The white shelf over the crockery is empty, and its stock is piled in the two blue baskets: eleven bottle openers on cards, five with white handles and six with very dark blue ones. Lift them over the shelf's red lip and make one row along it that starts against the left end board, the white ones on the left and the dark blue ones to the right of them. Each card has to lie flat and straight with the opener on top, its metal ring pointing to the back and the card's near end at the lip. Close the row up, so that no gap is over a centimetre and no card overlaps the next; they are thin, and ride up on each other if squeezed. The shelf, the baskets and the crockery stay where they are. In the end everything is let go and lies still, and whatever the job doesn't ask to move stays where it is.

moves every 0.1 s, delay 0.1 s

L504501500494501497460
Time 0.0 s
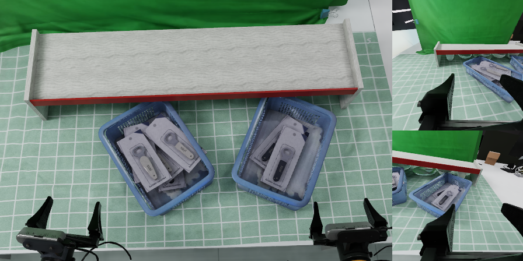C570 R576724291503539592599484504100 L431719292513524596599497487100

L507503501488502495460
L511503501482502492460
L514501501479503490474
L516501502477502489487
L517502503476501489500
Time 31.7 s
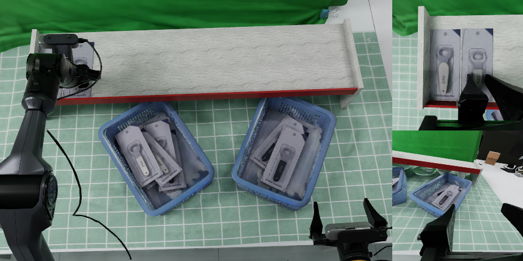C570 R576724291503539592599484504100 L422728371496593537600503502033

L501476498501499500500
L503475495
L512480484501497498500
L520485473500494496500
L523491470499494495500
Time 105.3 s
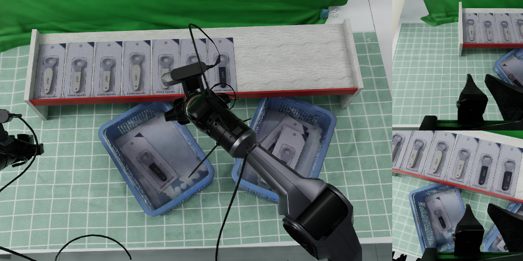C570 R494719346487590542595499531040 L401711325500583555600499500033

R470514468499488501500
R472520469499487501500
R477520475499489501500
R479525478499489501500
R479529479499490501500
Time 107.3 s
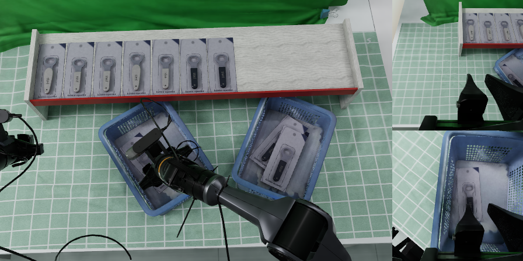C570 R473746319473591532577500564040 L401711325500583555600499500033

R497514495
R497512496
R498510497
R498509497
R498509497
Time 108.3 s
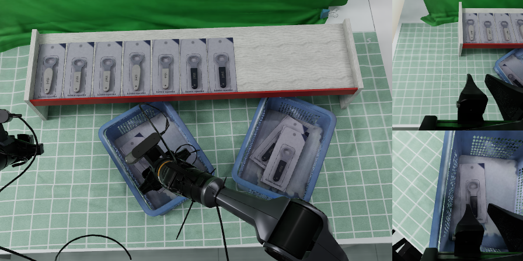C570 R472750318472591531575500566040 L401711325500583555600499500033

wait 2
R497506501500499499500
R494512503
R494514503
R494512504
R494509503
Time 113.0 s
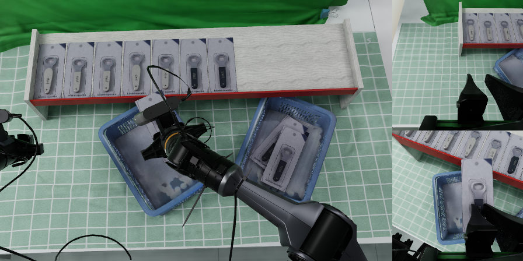C570 R482720330480587545590499543020 L401711325500583555600499500033

R531503529500507501500
R532503529500508501500
R532503529499508501500
R531503529499508501500
R531503530499507501500
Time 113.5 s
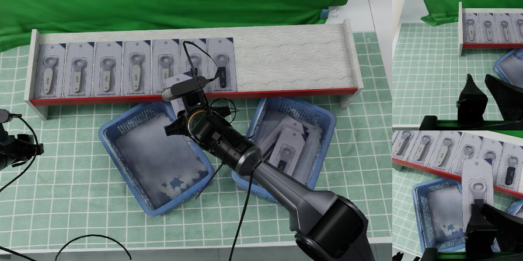C570 R496720342485587546595499532020 L401711325500583555600499500033

R531503531499507500500
R531506531499508500500
R531508530498508500500
R531508530497508500500
R531508530497508499500
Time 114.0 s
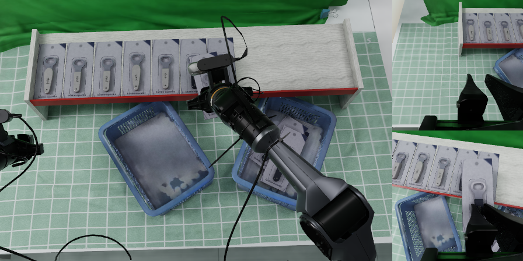C570 R509719355490587548598500522020 L401711325500583555600499500033

R532508530497508499500
R532508529497509500500
R531509529496508500500
R521508519497506500500
R518511515496504500500
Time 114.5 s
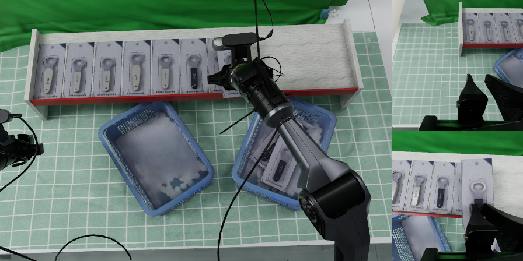C570 R522719368496588547599500510020 L401711325500583555600499500033

R517514514496504500500
R515514514496504500500
R516514512497504500500
R513513510497503500500
R509511507498502500500
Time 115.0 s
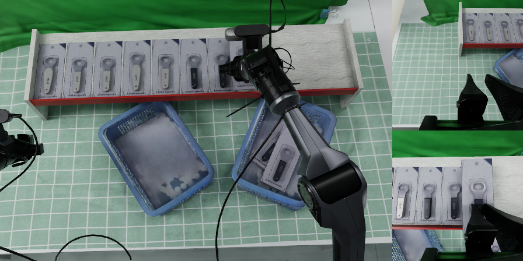C570 R528722374499590544600499505020 L401711325500583555600499500033

R506511504
R504513502497501500500
R503514502497501500500
R503516502497501500500
R504516501497501500500
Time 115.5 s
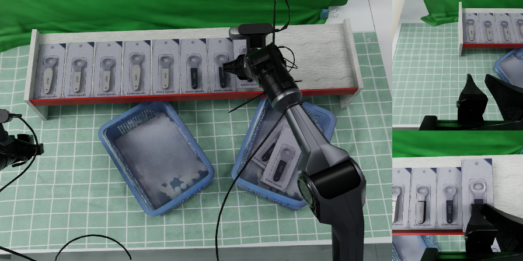C570 R531724375500590543600499504020 L401711325500583555600499500033

R503512501
R502511501
R501510500
R501509500
R501509500
R501509500
R500508500
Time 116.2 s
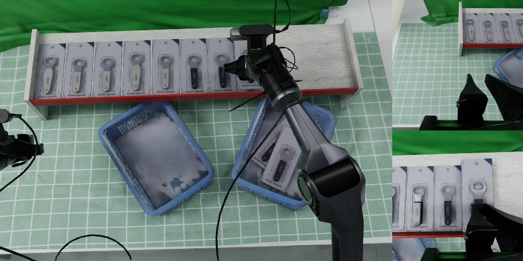C570 R531726375500591542600499503020 L401711325500583555600499500033

R500506500
R500503501
hold
hold
hold
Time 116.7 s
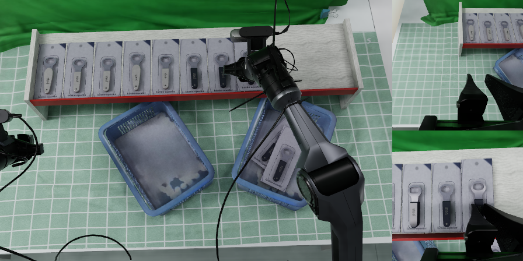C570 R532728375500591541600499503020 L401711325500583555600499500033

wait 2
R501500499
R502500497
R502502497
R502500498
R501499499
R501500499
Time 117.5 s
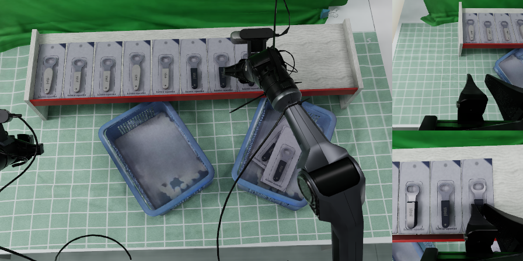C570 R532730375500591541600499503020 L401711325500583555600499500033

hold
hold
hold
hold
hold
hold
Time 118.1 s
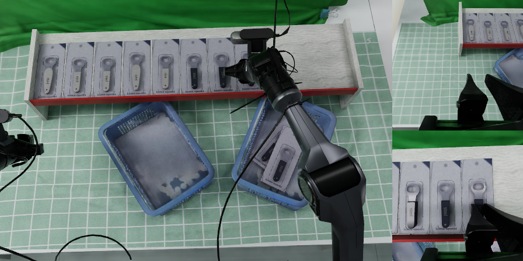C570 R532730375499591541600499503020 L401711325500583555600499500033

hold
hold
R501500499500500500514
R501499499499500500514
R500495500500500500508
R499492500
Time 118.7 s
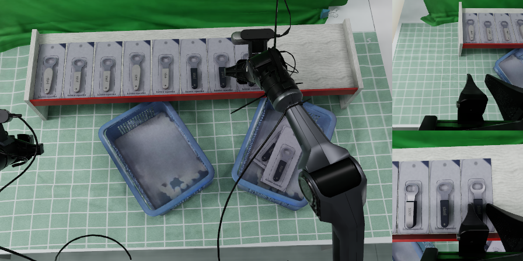C570 R532730375500591541600499503033 L401711325500583555600499500033

R499485500
R499479500
R500475498502500501507
R500474495505500502507
R504479482504503503500
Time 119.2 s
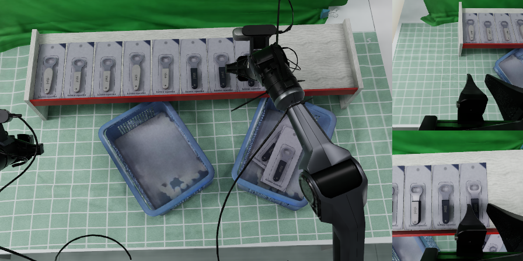C570 R533724374500591541600499502038 L401711325500583555600499500033

R508487470501506503500
R509493468500507503500
R510496466500507502500
R511496464500507502500
R510496463500507502500
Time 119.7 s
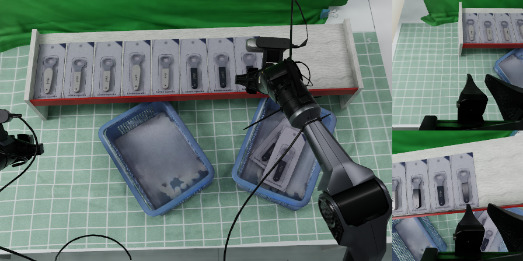C570 R538720361500591541600503493039 L401711325500583555600499500033

R510497462501508503500
R510498462501508503500
R511499462502508503500
R510504464502508502500
R510509464502508502500
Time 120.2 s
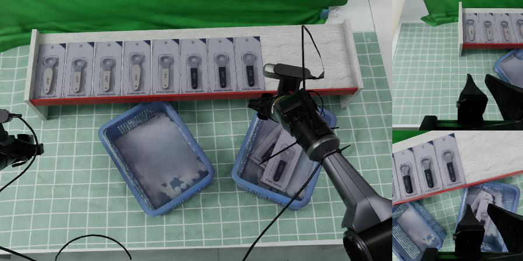C570 R544720344502592539598506481039 L401711325500583555600499500033

R509511469502507502500
R508518473502506503500
R506524476503506503500
R504522482503505502500
R503524484503505502500
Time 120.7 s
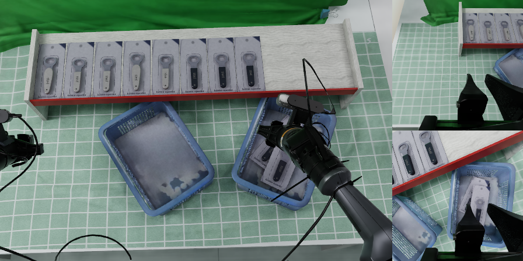C570 R549728330504592540595509470039 L401711325500583555600499500033

R503527484503505502500
R503525486502504502500
R502523488502504502500
R501519490502503501500
R501517491502503501500
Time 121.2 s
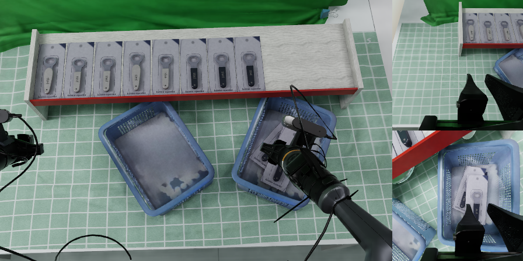C570 R551739323505591541592512462039 L401711325500583555600499500033

R500514493
R500512495502501501500
R499509497
R499507497
R498507497500500500500
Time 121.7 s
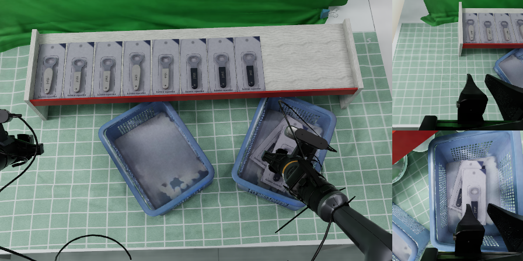C570 R553744320505590542590514459039 L401711325500583555600499500033

R499508496
R499509496500501500500
R499510496
R499507498
R499506498
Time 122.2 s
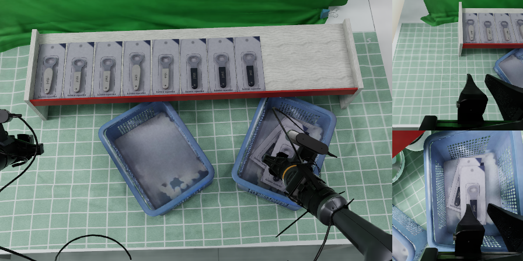C570 R553746318506590543589515456039 L401711325500583555600499500033

R498504499
R498504499
R498504499
R498504500
R499503500
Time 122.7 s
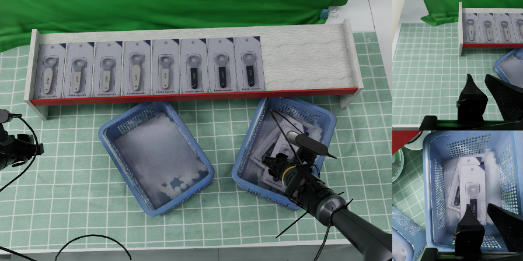C570 R553746318506590543589515457039 L401711325500583555600499500033

hold
hold
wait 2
R497506501
R495512502500499501500
R495515502
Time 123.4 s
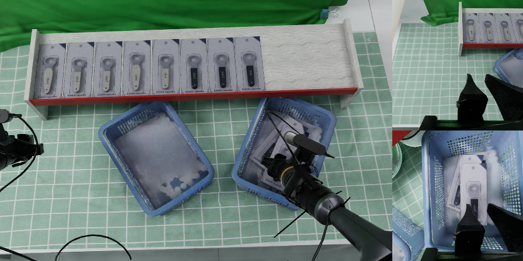C570 R552748318506590542590514458039 L401711325500583555600499500033

R496515501
R498513501
R499512501
R499508500
R500504500
